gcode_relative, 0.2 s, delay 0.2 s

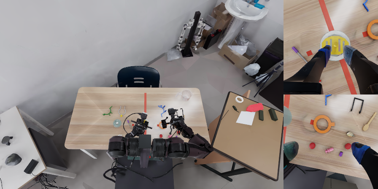R 258 -187 184, 41 10 -91, 24 -97 0, 90. L 274 13 140, 61 -21 -76, -33 -94 -1, 22. Camera -195 22 1337, 51 1 -86, 2 -100 0

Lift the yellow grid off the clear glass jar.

T2 G91 G1 X3.1 Y-1.5 Z-4.2 A0.0 B0.0 C0.0 S20.8
